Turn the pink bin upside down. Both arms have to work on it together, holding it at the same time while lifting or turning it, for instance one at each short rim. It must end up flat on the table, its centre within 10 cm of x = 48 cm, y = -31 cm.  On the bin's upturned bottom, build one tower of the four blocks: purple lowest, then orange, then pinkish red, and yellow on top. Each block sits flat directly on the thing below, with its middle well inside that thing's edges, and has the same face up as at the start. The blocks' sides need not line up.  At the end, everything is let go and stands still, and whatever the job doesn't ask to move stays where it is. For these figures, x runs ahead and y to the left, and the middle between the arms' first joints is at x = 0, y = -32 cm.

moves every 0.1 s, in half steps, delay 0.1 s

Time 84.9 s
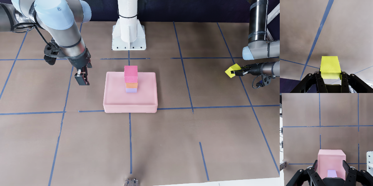C564 R443635331499600500495500600088 L671684387470581550414500448056

R279494532499498498500
R316490534
R368492527
R419494520
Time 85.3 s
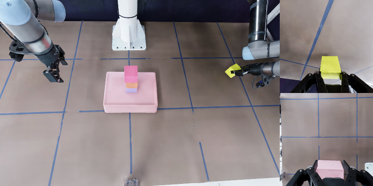C564 R421634334499600500494500600088 L671685387470581550414500448056

R455496511
R477498508
R488500503
R493500503
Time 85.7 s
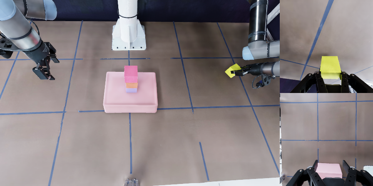C564 R413634336500600500494500600088 L671684387470581550414500448056

R496502502
hold
hold
hold
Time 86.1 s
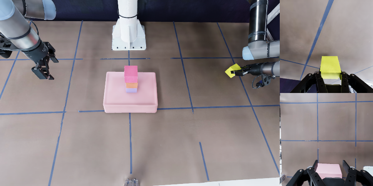C564 R413634336500600500494500600088 L671684387470581550414500448056

hold
L494500492
L477498471499504498490
L448494440499506498490
L410488404499510498490
L366480366499514498490
L320468336502518499490
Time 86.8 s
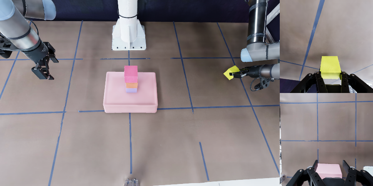C564 R413634336500600500494500600088 L665684381472582550413500450056

L349472367502514499490
L314460352502518499490
L276442344502520499490
L314450376500516500490
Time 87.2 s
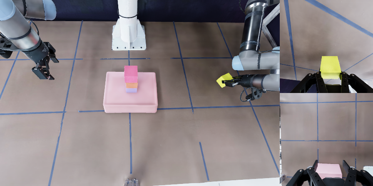C564 R413634336500600500494500600088 L642680361476581553410501457056

L266430366500520500490
L324446404500516500490
L271424394500518500490
L323438422499514498490
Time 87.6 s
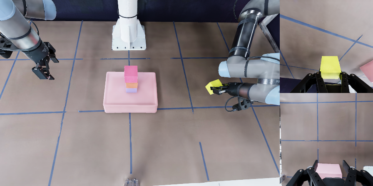C564 R413634336500600500494500600088 L617672346480581554407501464056

L265410414501518497490
L316428438501514497490
L260398434502518499490
L314418454500514500490
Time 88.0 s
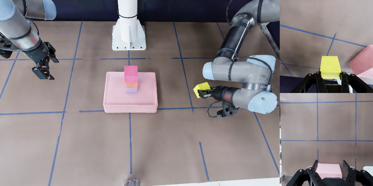C564 R413634336500600500494500600088 L592663336484581556405502470056

L259386456500518500490
L313410472500514500490
L264376478500518500490
L318402487500514500490
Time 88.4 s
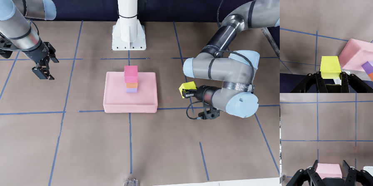C564 R413634336500600500494500600088 L567651331488581557403502477056

L277370498500518500490
L248342513500520500490
L293368515500516500490
L278348530499518503490
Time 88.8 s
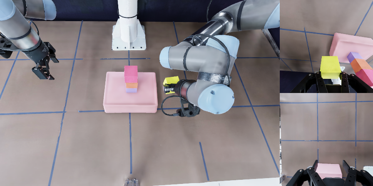C564 R413634336500600500494500600088 L540635330492581557401501484056

L282338544499518503490
L331372538499514503490
L333366546500514500490
L349372550500512500490
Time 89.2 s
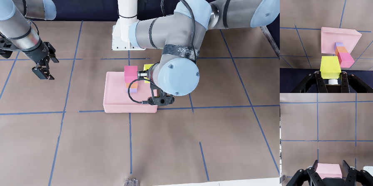C564 R413634336500600500494500600088 L516618335495582558400500490056

L366382549500510500490
L395404543500508500490
L430434530500506500490
L459462520
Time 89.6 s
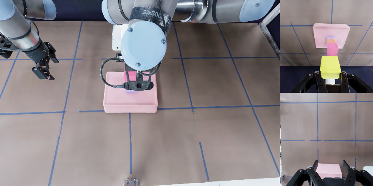C564 R413634336500600500494500600088 L501605340497582558400500494056

L478480510
L489492505
L494496502
hold
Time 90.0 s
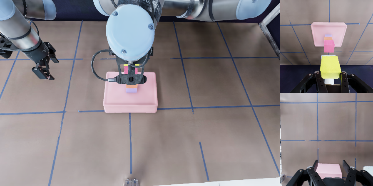C564 R413634336500600500494500600088 L499603341498582558400500495056

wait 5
L502512499
L500524500
L500536500
L502546499
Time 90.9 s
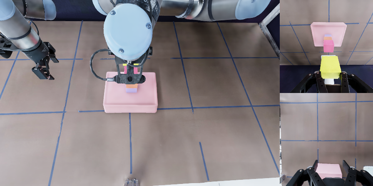C564 R413634336500600500494500600088 L498604341498582558400500496056

L502550499
L502552499
L502554499
L502552499
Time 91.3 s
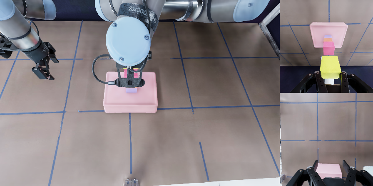C564 R413634336500600500494500600088 L498609341498582558400500496056

L502552499
L500552500
L500552500
L500552500
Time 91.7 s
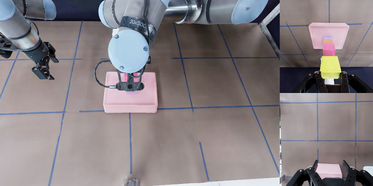C564 R413634336500600500494500600088 L498615341498582558400500496056

L500548500
L502544499
L503536501
L503528501
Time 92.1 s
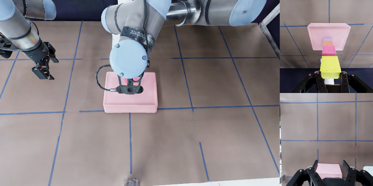C564 R413634336500600500494500600088 L498620341498582558400500496056

L503522501
L502516499
L502512499500500500532
L502508499500500500532
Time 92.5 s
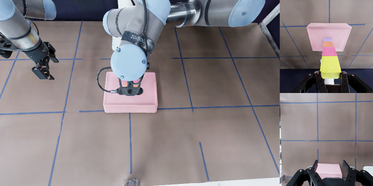C564 R413634336500600500494500600088 L498623341498582558400500496056

L502506499500500500532
L502506499500500500532
L503492501500498500524
L503480501500498500507
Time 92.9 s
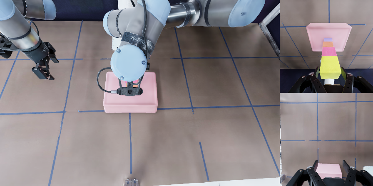C564 R413634336500600500494500600088 L498623341498582558400500496088

L503466501
L502456499
L501448497
L498444496
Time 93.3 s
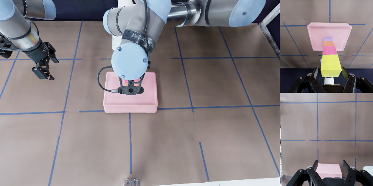C564 R413634336500600500494500600088 L499620342498581558400501495088

L498444496
L498444496
L499444498
L499444498
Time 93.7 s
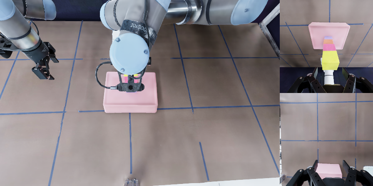C564 R413634336500600500494500600088 L499614341498581558400501495088

L499444498
L499444498
L499444498
L499454498
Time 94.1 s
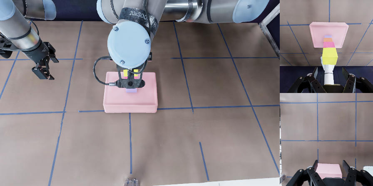C564 R413634336500600500494500600088 L498608342498581558400501495088

L501466497
L501478497
L501484497
L500490496
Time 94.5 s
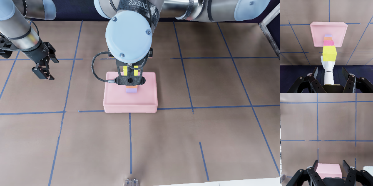C564 R413634336500600500494500600088 L498605342498581558400501495088

L498492496
L499492498
L499496498
hold
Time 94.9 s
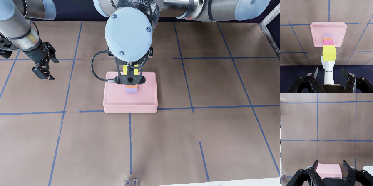C564 R413634336500600500494500600088 L498604341497582558400500495088

hold
hold
hold
hold
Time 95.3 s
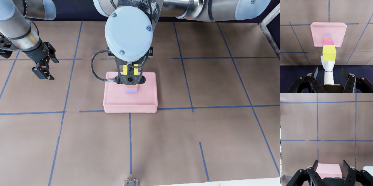C564 R413634336500600500494500600088 L498604341497582558400500495088

hold
hold
hold
hold
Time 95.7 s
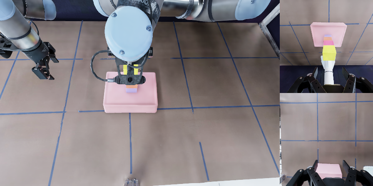C564 R413634336500600500494500600088 L498604341497582558400500495088

hold
hold
hold
hold
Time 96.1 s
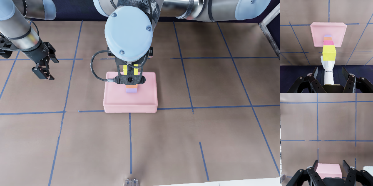C564 R413634336500600500494500600088 L498604341497582558400500495088

done
